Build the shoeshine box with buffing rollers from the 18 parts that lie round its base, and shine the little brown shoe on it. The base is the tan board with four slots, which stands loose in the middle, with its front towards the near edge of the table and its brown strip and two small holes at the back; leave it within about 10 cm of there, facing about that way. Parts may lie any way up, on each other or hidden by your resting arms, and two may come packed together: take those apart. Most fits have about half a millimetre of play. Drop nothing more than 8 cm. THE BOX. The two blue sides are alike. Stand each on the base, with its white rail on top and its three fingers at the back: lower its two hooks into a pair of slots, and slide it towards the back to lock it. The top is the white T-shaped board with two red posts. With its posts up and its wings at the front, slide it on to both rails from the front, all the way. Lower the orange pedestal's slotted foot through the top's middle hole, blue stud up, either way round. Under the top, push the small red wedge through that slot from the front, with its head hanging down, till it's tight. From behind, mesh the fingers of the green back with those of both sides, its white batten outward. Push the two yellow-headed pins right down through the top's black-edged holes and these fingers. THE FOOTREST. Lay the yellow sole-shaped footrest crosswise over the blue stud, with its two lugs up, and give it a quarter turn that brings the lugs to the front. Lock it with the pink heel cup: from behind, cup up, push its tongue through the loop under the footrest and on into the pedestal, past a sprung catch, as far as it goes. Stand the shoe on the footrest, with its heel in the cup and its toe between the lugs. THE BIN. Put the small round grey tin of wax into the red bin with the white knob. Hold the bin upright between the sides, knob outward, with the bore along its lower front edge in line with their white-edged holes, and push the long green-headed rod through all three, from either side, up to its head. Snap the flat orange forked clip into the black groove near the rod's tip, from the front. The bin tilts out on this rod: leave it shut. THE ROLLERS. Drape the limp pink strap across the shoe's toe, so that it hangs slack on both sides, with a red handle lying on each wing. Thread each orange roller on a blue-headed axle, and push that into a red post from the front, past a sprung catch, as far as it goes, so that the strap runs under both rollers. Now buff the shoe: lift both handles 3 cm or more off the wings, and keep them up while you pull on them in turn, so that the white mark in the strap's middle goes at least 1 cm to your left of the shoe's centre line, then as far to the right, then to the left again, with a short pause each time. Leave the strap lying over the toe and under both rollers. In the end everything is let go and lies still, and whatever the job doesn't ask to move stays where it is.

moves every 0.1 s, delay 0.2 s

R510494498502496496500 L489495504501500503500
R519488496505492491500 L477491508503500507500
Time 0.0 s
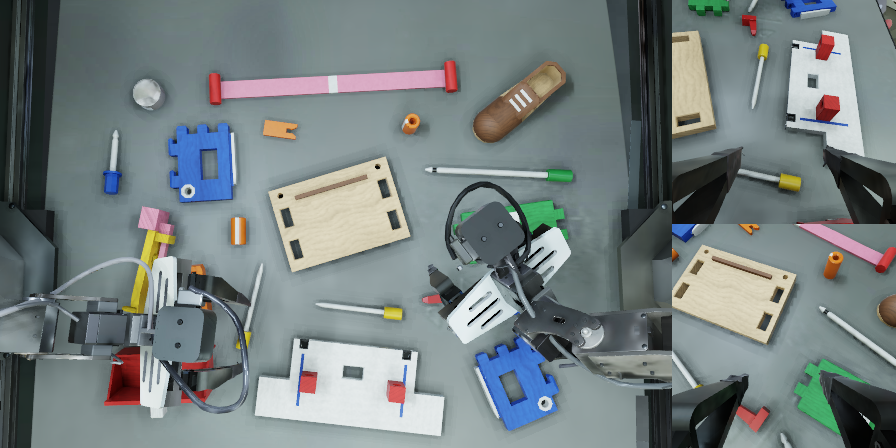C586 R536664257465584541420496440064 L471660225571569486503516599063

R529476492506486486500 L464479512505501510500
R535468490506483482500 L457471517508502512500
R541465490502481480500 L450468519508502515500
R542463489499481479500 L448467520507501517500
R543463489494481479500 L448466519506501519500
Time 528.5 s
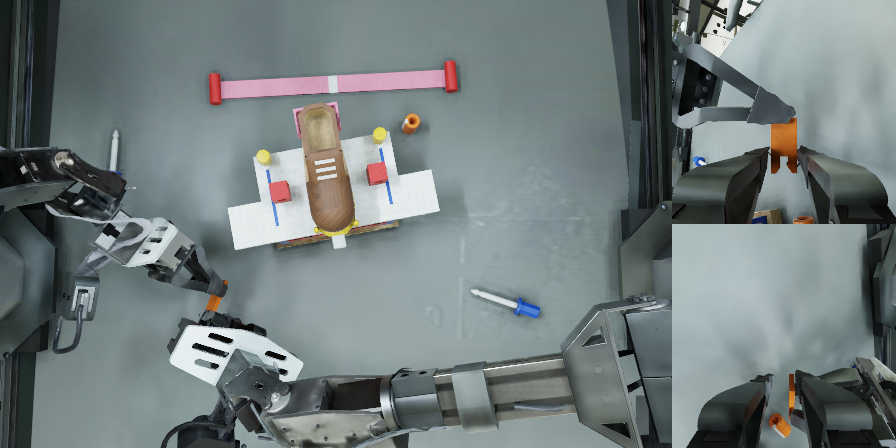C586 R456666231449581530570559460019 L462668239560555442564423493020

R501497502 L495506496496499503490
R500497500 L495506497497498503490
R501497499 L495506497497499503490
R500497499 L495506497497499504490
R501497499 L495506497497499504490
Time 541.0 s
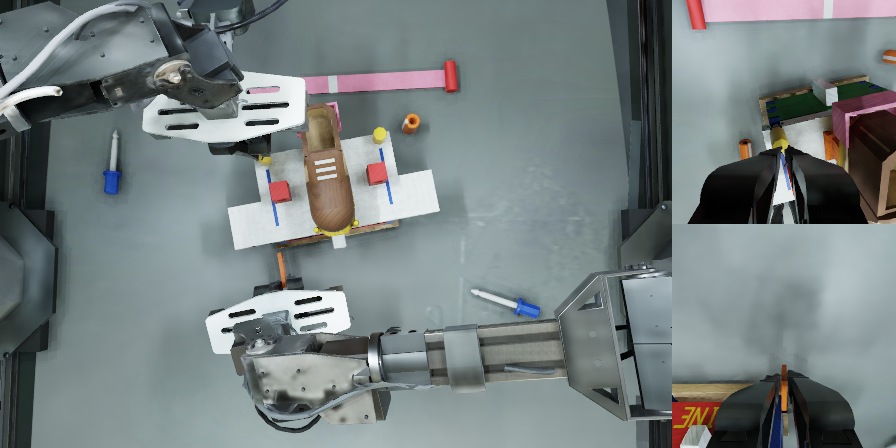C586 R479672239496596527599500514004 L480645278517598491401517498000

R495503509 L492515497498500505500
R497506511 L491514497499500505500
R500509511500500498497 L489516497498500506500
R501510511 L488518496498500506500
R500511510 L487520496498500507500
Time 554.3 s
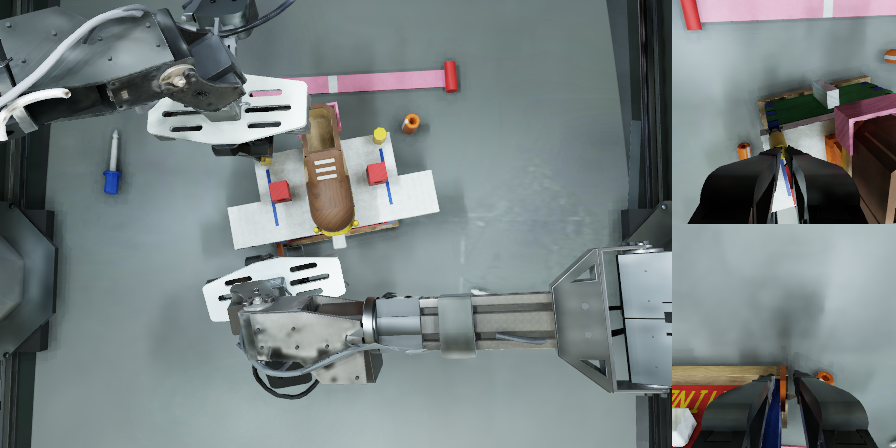C586 R478674248495596528599500516015 L480647278517598491401517499000

R500474491499499501500 L498504500
R502460487 L499490500
R502448483 L498476500
R520449481497500502540 L491469505502508497500
R537455481495500502540 L483469511504516493500
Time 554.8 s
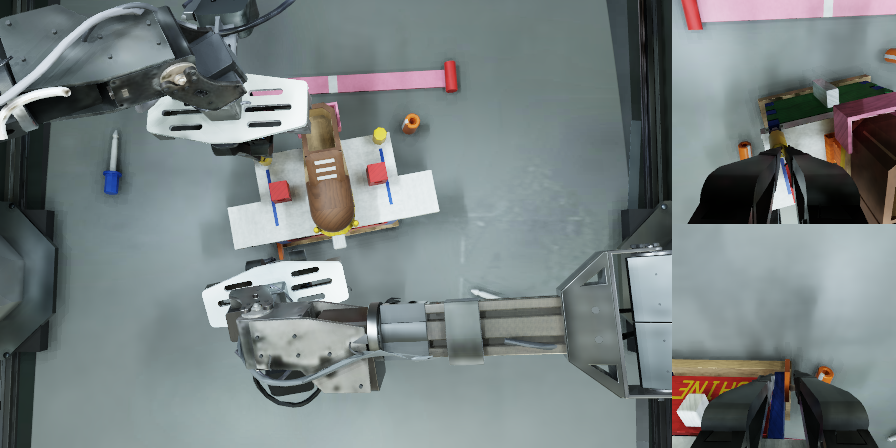C586 R479668246497596528599499516016 L480646277516598490401516499000

R550458481494501503529 L476478520508524488540
R554461481494501503510 L470490526510529486540
R556463481492501505500 L469503527512531487540
R556465482492501506500 L472511526513531489527
R557468493489507509500 L475518524513531491514
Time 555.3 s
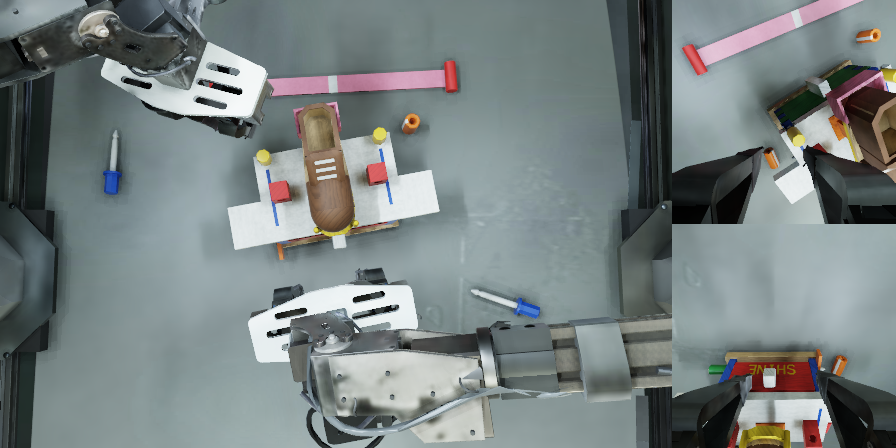C586 R497649239494598521599502516058 L472637284526596492411527536037

R559474503486513510500 L478523523514531493505
R557483519483523512500 L478529524514530495500
R554490532481531512500 L479534523513530496500
R548499540480537512500 L480537523513530497500
R543502541481539513500 L480539522513530498500
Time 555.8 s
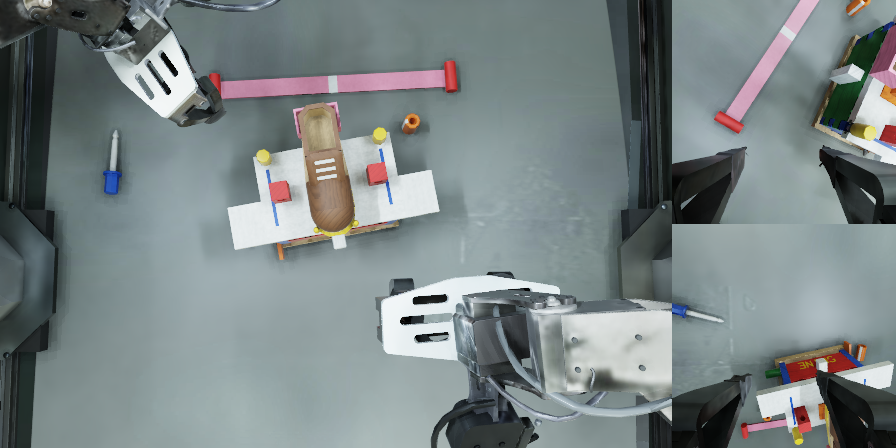C586 R521635240481598505598519496058 L462646294534594496447523581057

R537507542482541513500 L481541521513527499500
R534509542483541512500 L482544519512525499500
R528516548484542509500 L487542511507515500500
R523522553484543506500 L491537505503505500500
R512529557485539502500 L495524499
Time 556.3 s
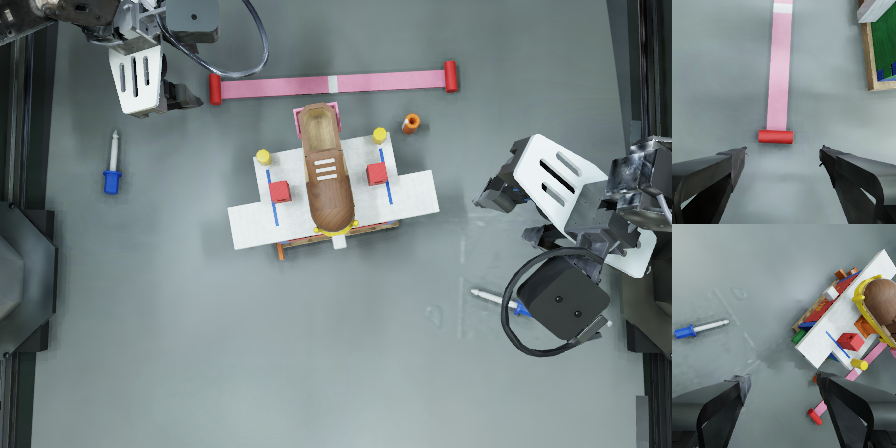C586 R538634262461592498572529437058 L454663304536593500491504600057

R502532559485535499500 L496512498
R496539558485529495500 L497503497
R491539558486525495500 L499500498499500500500
R489539558487523496500 L498500497
R489538559488521497500 L498500498
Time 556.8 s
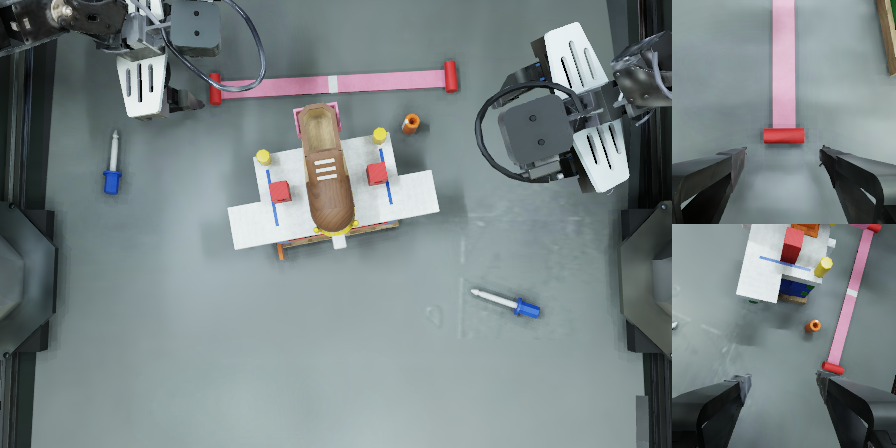C586 R542647291461592500527511404058 L453669305537593501495501600057

R491540555490519498500 L499500498
R491542550492517499500
R495541530495511500500
R499538514497506500500
R500525504498503500500
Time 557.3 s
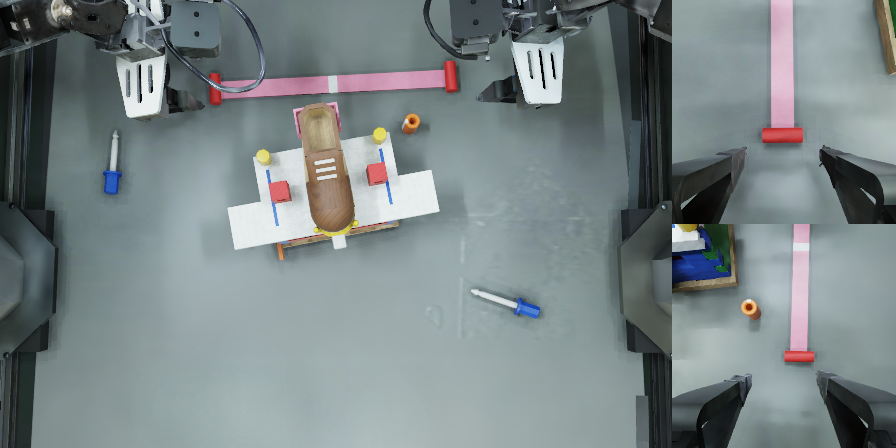C586 R539663311465594497504499400058 L453669305536593500495501600057

R501514500
R500503499499501500500
R498498500 L498500499
R498498501
R498498501
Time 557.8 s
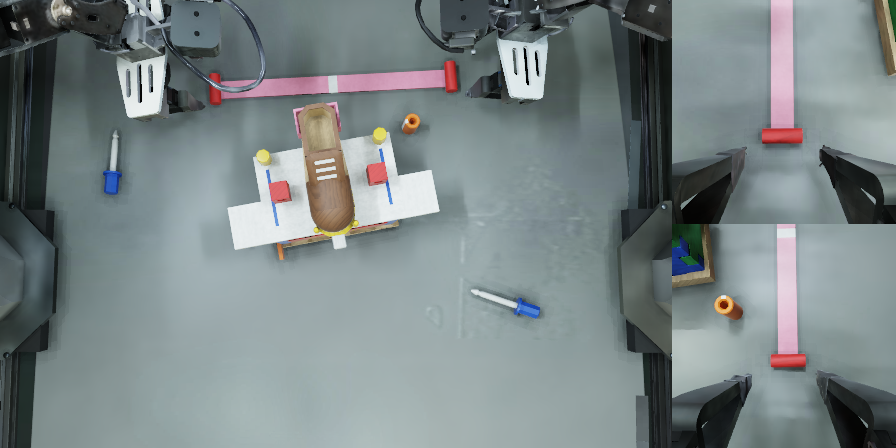C586 R539669314464593498501498400058 L454669305537593500495502600057

R498499501
hold
R498499501
R498499501
R498499501
R498499501
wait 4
R497510500500501501500 L504509500500502501500
R495520499 L507518500500503501500
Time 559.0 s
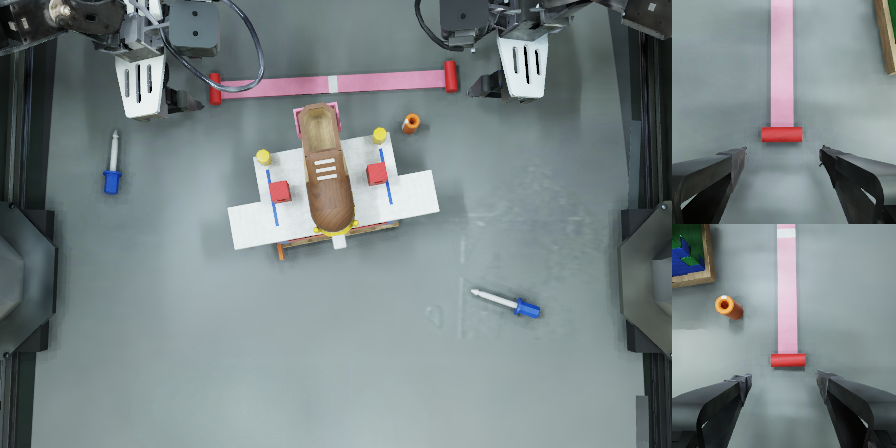C586 R539669314465594497501498400058 L453669305537593500495502600057

R494524498 L509522500
R496525495 L511521499500503500500
R495521497 L511518498
R496518499499499500500 L511516498
R497511499 L508511499
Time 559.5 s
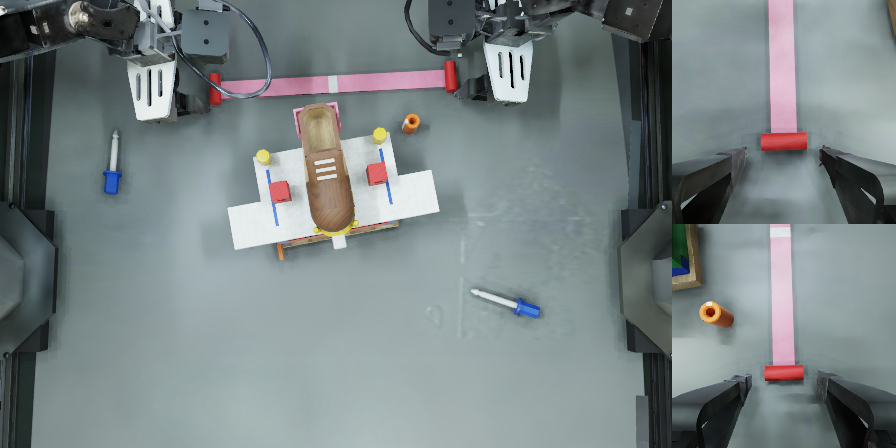C586 R536674315463593499500498400058 L455675306536593500497501600057

R498506500 L506506499
R500502499 L504502500
R501501499 L502501500
R501501498500499499467 L503501500500500500468
R501501499500499499467 L503501499500500500468
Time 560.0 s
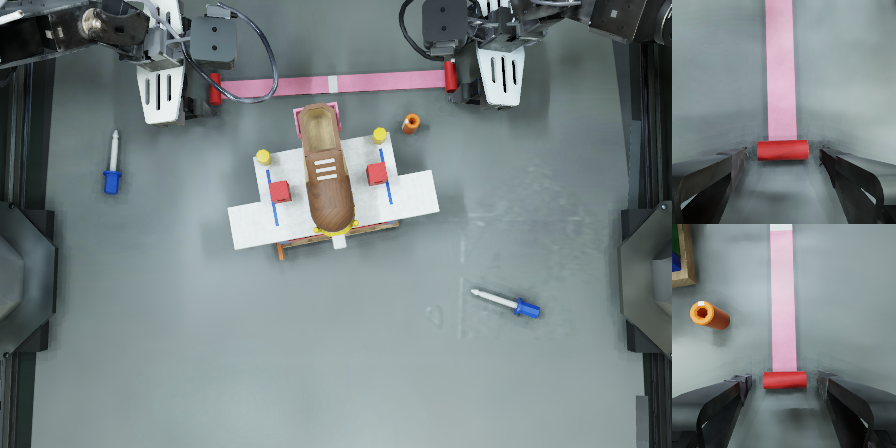C586 R535677315463593498500498400058 L456678305536593499497502600057

R501501499500499499480 L503501499500500500480
R500501499500500500487 L503501499500501500486
R500501500500500500487 L503501498500501500486
R500501499500500500487 L503501498500500500486
R501501498 L503501499
L504501499
R501501498 L503501499
R501502499 L503501498
L503501498
L503501498
L503501499
R501501498 L503501498
L503501499
R500501498 L502501499
L502501499
L503501498
R500502498 L503501499
R500502498 L503501499
R500501498 L502501498
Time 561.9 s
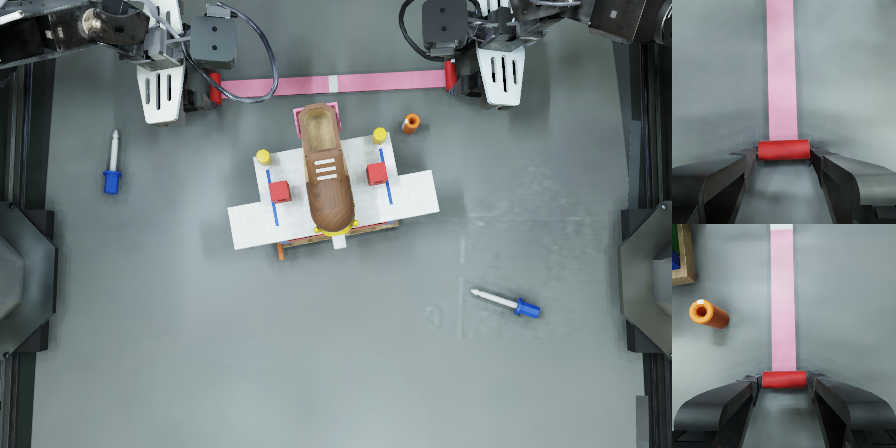C586 R535677315463593498500498400039 L456678306537593500497501600039

R500501498 L502501498
R500501498 L503501498
L503501498
R500501498 L502501498
R500501498 L503501498
L503501499
R500501498 L502501498
L502501498
L503501498
L503501498
L503500499
L503501498
L503501499
L503501498
R498494499500499500490 L506496497
R495488499 L510489497500501499490
R494475499 L511476497
R493463503 L512464499
R493447504503499502490 L511451497
R497440502503499501490 L508444496501500499490
R499429500503499501490 L506431493
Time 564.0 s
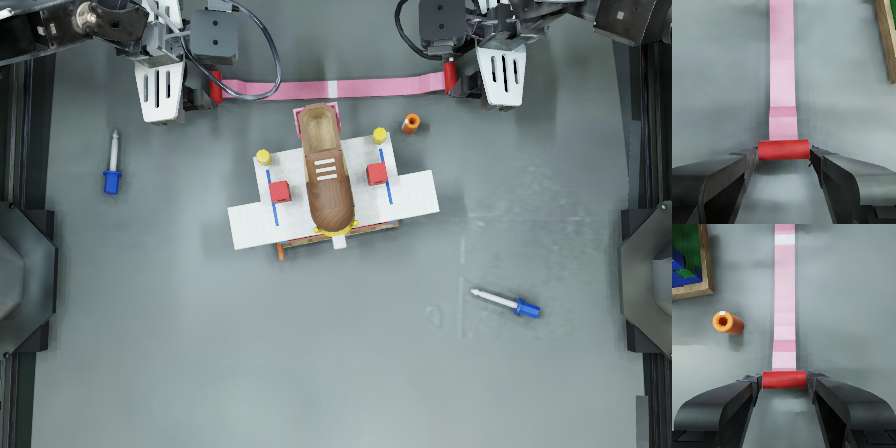C586 R533671312464593496501496400039 L457671304537593499497502600039

R500422497 L504424490501499500490
R501416496 L504417488
R502413494503499500490 L504415487
R502419490503498500490 L503422482501499499490
R502427486 L502430477501498499490
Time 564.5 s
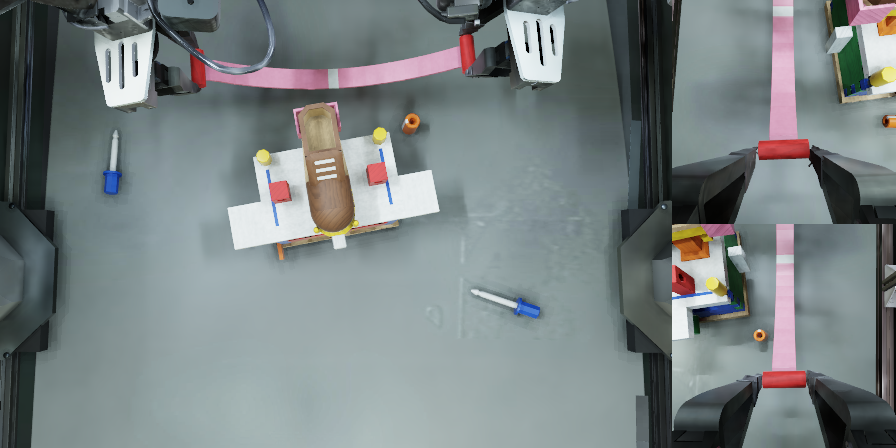C586 R533641309464593496503496400039 L459641300536593499495503600039

R502448476502498501490 L502450463501497500490
R503464466501497500490 L503468451501497501490
R501482459501496500490 L504484442501498501490
R501494455501496500490 L504497437500497501490
R501503453501496500490 L503506435501497501490
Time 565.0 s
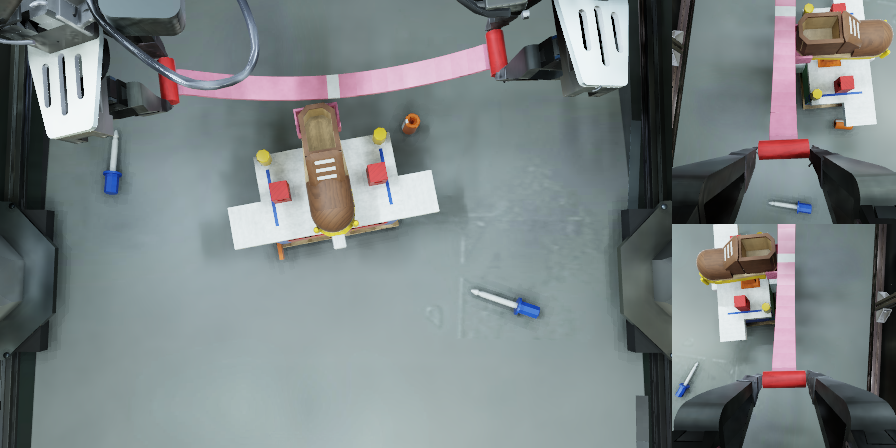C586 R533618297464593494507497400039 L459618285536593502489502599039

R501507452501496500490 L503510435501497501490
R500517461501497500490 L503519446501498501490
R500526470502497500490 L503528458501498500490
R497540484 L505543477
R494549495501500499490 L508551490502500501490
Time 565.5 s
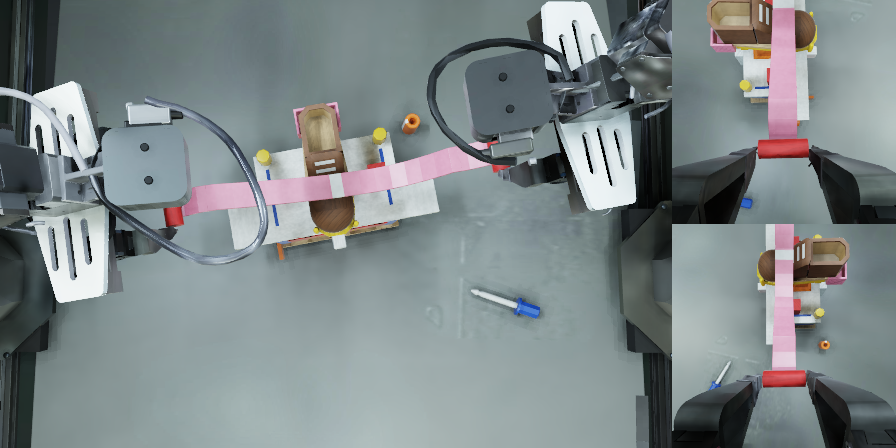C586 R532622275465593492515497401039 L460622258536593503483503599039

R489550500 L513552501502499501490
R484549501 L516552505
R479542500 L521546506
R477538500500501500490 L523541506
R475528500501501501490 L526530506
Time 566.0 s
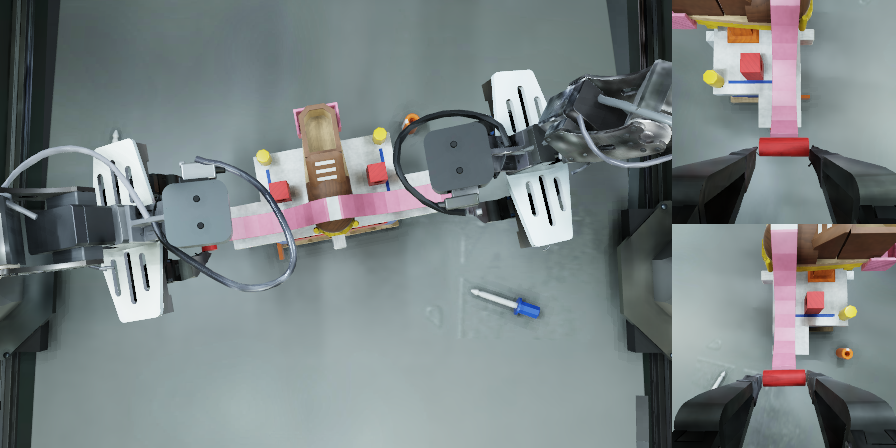C586 R528641271466594492516497401039 L464641254536593505482502598039

R474519502 L527521507501500500490
R478513502 L525513507
R480508503 L523509506
R485503505 L517505505
R490503505 L511506503
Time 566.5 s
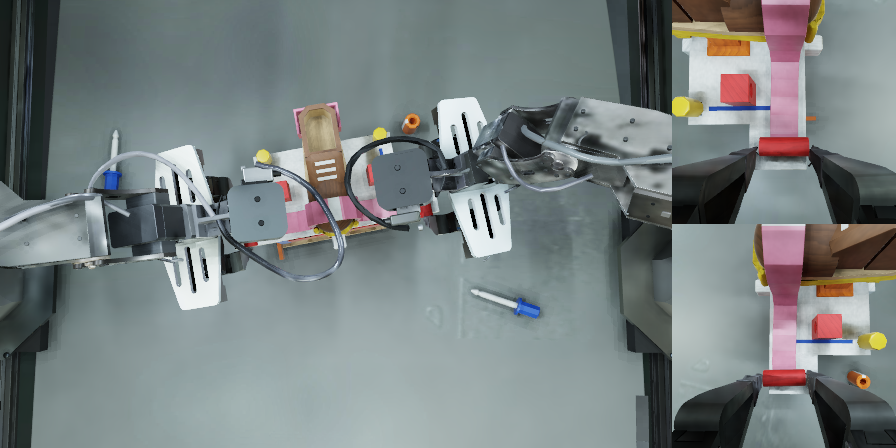C586 R520652269466594492516497401039 L472652256535593505482502598039

R494502505 L506505503
R496502505 L504505502
R498502505 L502504502
R499501505 L500504501
R499501505501501500516 L500504501500500501515
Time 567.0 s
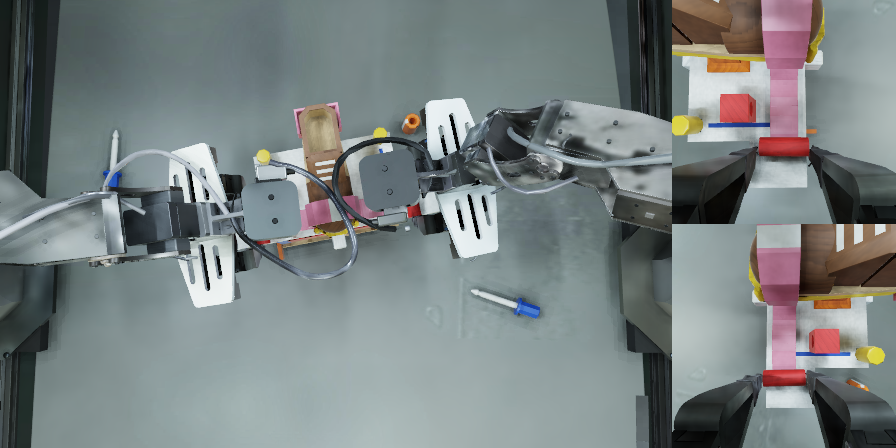C586 R517652269465593492516498401039 L475652256537593505482501598039

R500501505501502500516 L500504501500500501515
R500502504501501500512 L500504502500500501512
R500501505 L500504502
R499500505 L501504502
R499500505 L501504502
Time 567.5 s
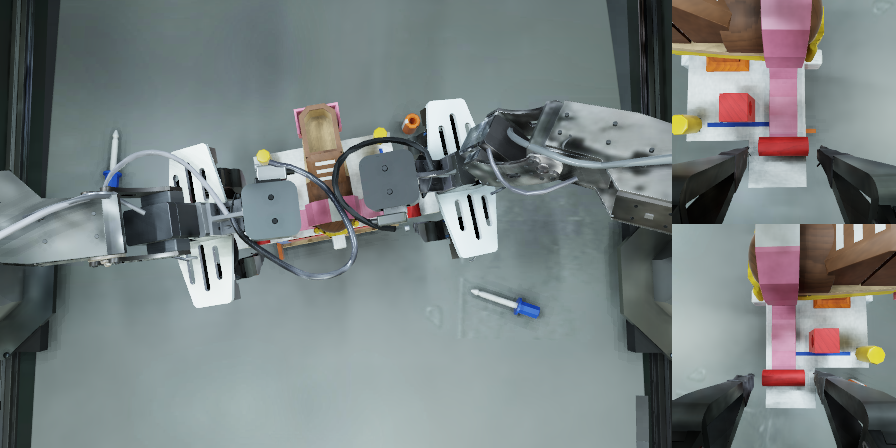C586 R517652269465593492515498401053 L475652256537593505482502598053

R499500505 L501504503
R499500505 L500504502
R499500505 L501504502
R499500505 L501504502
R499500505 L501504503
R499500505 L501504502
R499500505 L501503502
R499500505 L501504503
R499500505 L501503503
R499500505 L501504502
R499500505 L500504503
R499500505 L501504502
R499500505 L501504502
R499500505 L501504502
R499500505 L500504503
R500500505 L501504503
R499500505 L501503502
R500501505 L501502502
R500500505 L501502501
R500500504 L501502501
R500500504 L501502501
R500501504 L501502502
R500501504 L500502501
R500500504
R500500504
R500501505
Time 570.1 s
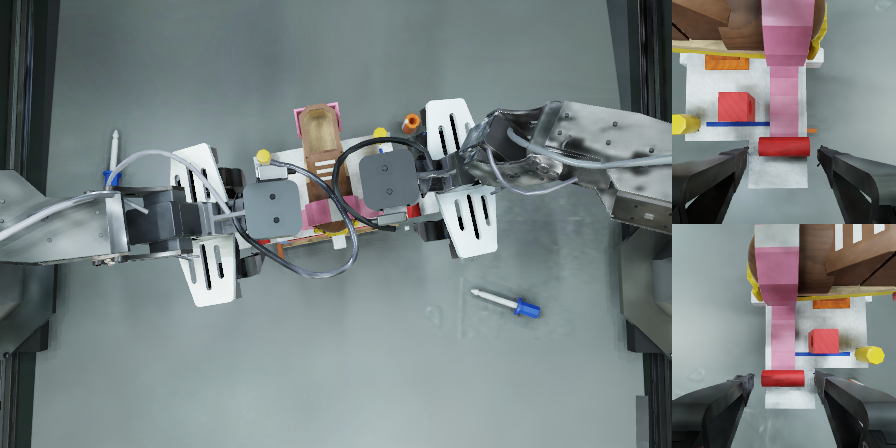C586 R517652269464593493515498401054 L475653256536593505482502598053

R500501504
R500500504
R504488508501501500500 L498487502500499499500
R508476512501502501500 L495474503500498498500
R515467507504493501500 L491463494502504498500
R520466501507485500500 L489458484503510499500
R523483489509472497500 L492475466507522503500
R524500483511464496500 L497492451510532506500
R525511478511459495500 L499503451514537507500
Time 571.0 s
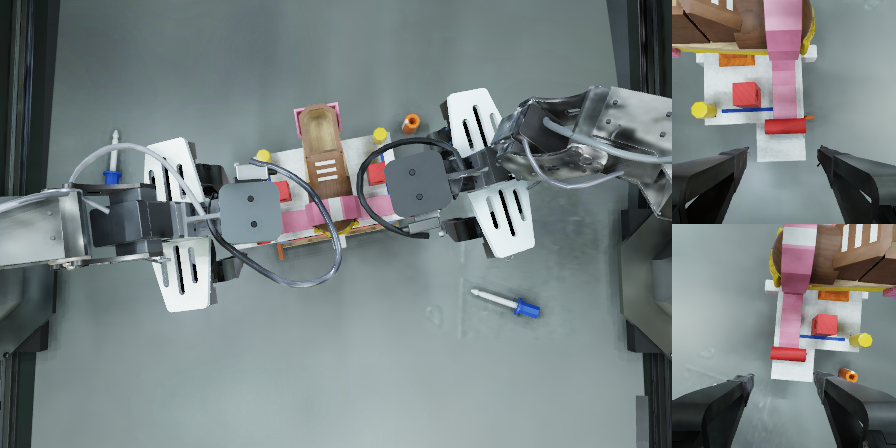C586 R523644268467594492528502404054 L471644255535594505488499599053

R525513478511458495500 L500504459515538507500
R525513479510459495481 L500505470516537508477
R525514479509459495481 L500505477517535509477
R524513480508458495489 L499505483518534510487
R524513480508457495500 L500505486519534510500
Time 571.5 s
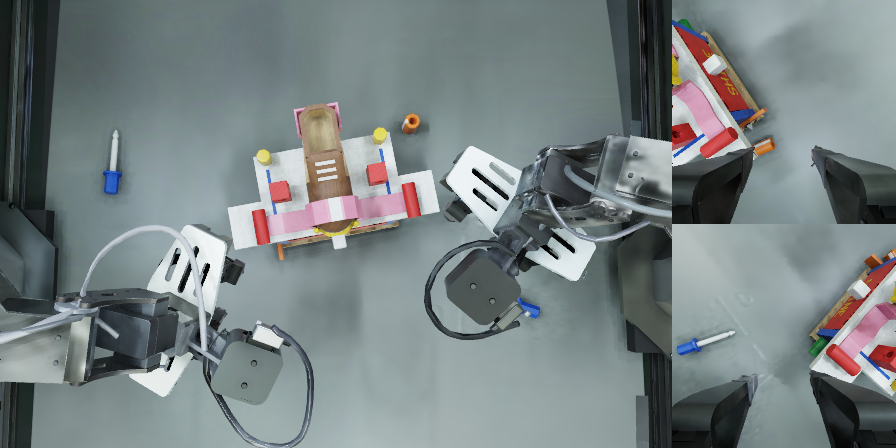C586 R533648256479597489580511442041 L469646239526596509544480588038

R525513481507458495500 L499506492520534511500
R525513481506458495500 L500507495520533511500
R524513482505458495500 L499510500520532514500
R524513482504457494500 L499513505521530516500
R523513483504457494500 L498522520520524521500
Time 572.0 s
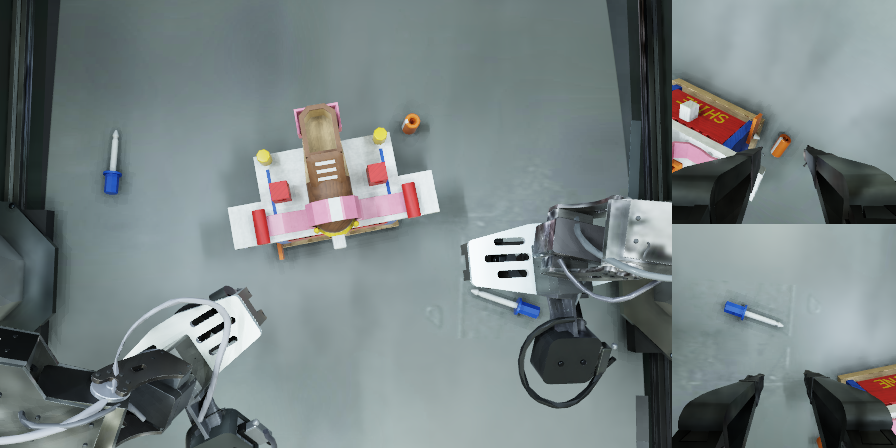C586 R544653244492599490599509507035 L467649237518595525585472544031

R524513483503457493500 L498529532520519524500
R524513483502457493500 L497536538516512521500
R524514484502457492500 L495540539512507518500
R523520486502459492500 L495535528507503511500
R522526487501461492500 L495529519504501505500
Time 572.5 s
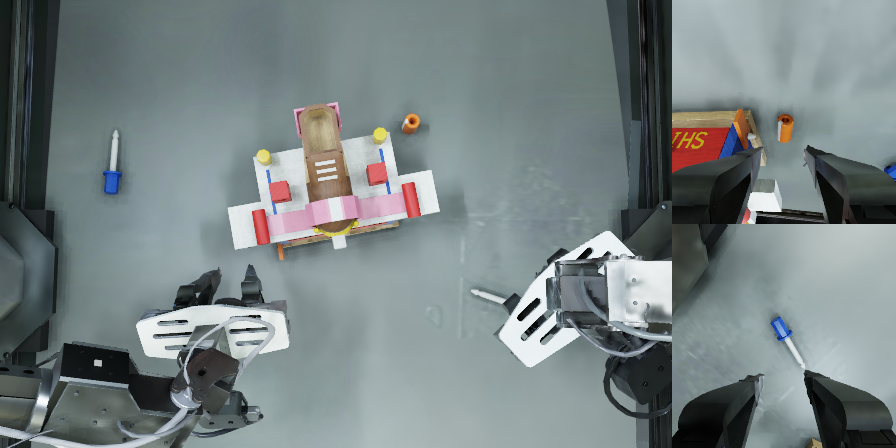C586 R555659234505600492572502569035 L467661247501588547600495508031

R516531492501474494500 L496517509
R511532497501487496500 L496507504
R506522501501496498500 L497501500
R504511502 L498500498500500500500
R502503502 L499499498
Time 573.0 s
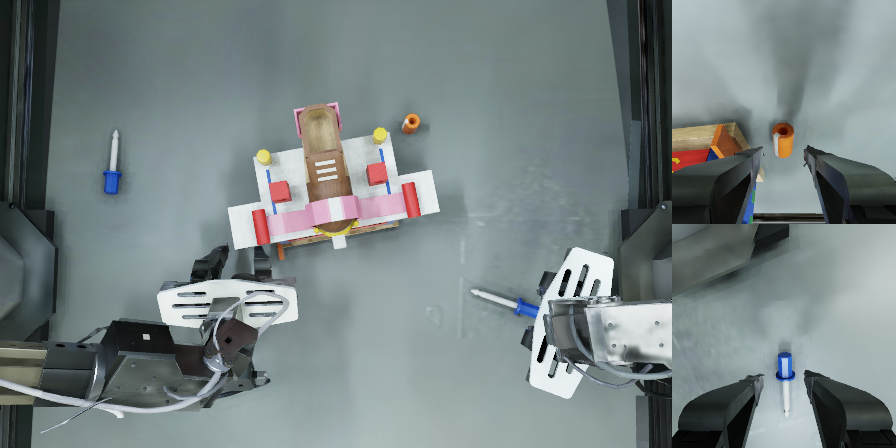C586 R563669229513599497538498593035 L467670253497586551600501505031

R500500502501499500500 L499499498
R500500502 L498498498
R500500502 L498498498
R500501503 L498499498
R500501503 L498498499
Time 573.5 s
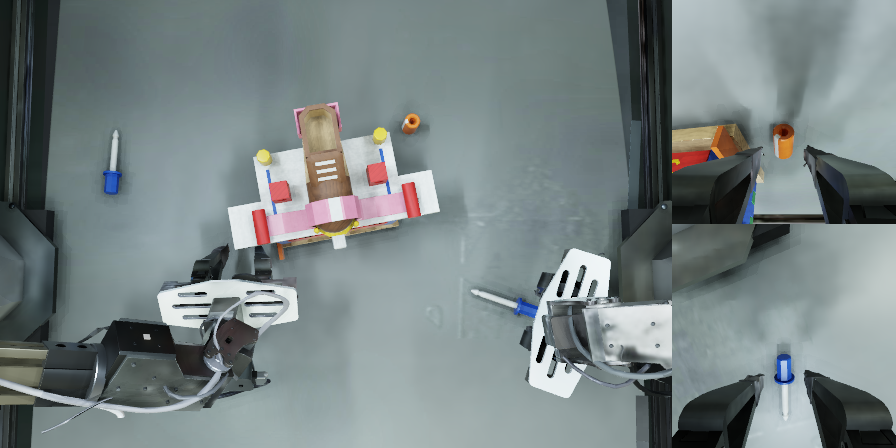C586 R563670229513599497537498593035 L467670253497586551600501505031

R501501503 L498499499
R500501503 L498499499
R500501502 L498498499
R501501503 L497499499
R501501503 L498498499
R501501503 L498499499
R501501503 L498498499
R501501502 L498498499
R501501502 L498499499
R501501503 L497499499
R501501503 L497498499
R501501503 L497498499
R501501503 L497499499
R500501503 L497499499
R501501503 L497499499
R501501503 L497498499
R501501503 L498498499
R501501503 L498499499
R501501503 L497499499
R501501503 L498498499
R501501503 L498499499
R503510503 L495508503501499501500
R505518503 L492517507501499502500
R507523502 L492520509
R507523502501500497500 L494518510
R507521501501499497500 L495515510
R505518501 L496514509
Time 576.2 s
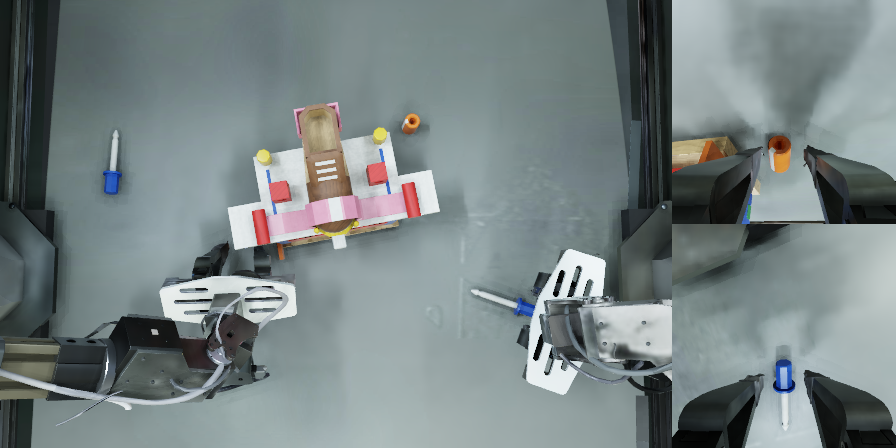C586 R564675228512599497537499593035 L466675255496586551600502505031

R505512502 L496509506
R504507503 L496506504
R503503502 L497504503
R501501502501500499500 L499503502
R501501502501500499465 L499503502500499500469
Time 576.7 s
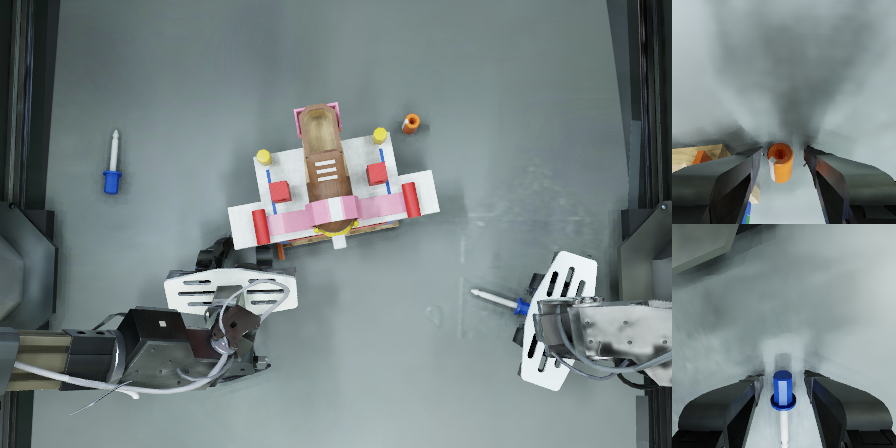C586 R564679228512599497537498593035 L466677256497586551600501504031

R502501503501500499465 L498504502500498501469
R502501503501500499479 L499503501500499500482
R501501502501500499488 L498503501499498500482
R500501503501500499488 L498503501499498500482
R502501502501500499488 L498502501
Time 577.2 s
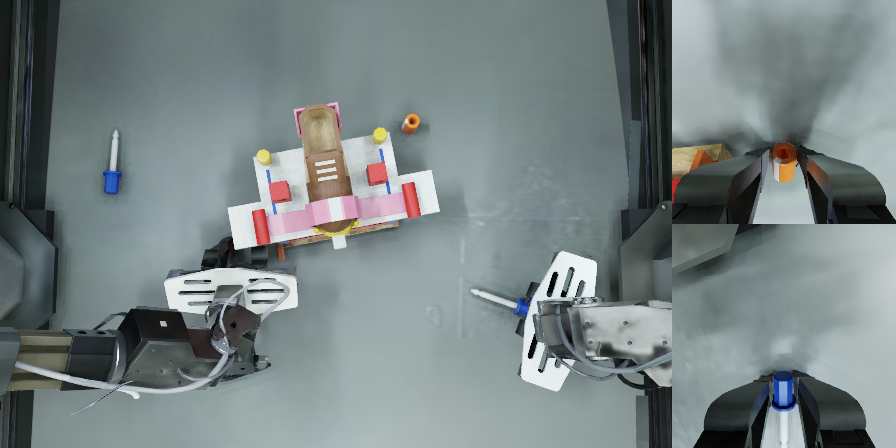C586 R564679228512599497537498593013 L466677256497586552600501504019

R502501503 L498502501
R502501503 L498502501
R501488503 L498491493
R500474503 L499479485
R486462497503496501490 L500468471498507500490
R473457492504491503490 L504460459497516500490
R458462485506487505490 L504462450495528501490
R450469482508486506490 L502465446495534502490
R444472480509487507490 L506466449495538502490
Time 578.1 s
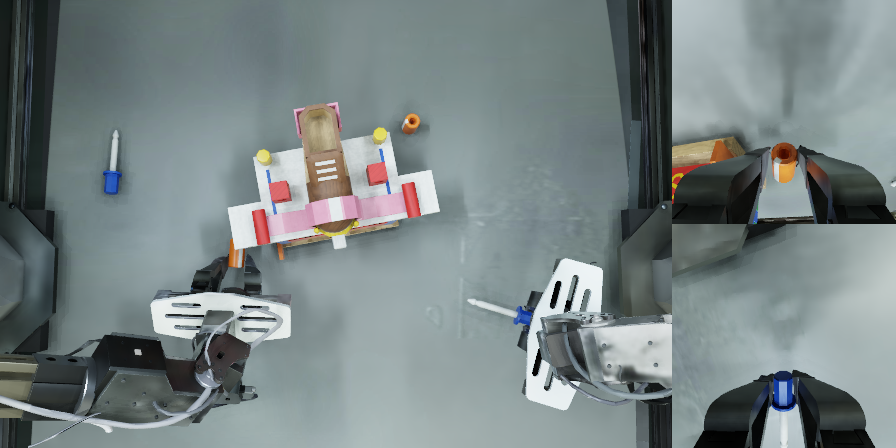C586 R559667226510599500530497595013 L466669247500587549600504493019

R442473479509488508490 L509467452495539503490
R442472479509490509490 L511468460496539503490
R441472479509492510490 L514467465497539503490
R444473481508493510490 L516467468499539503490
R446474482508494510490 L518468470499539503490
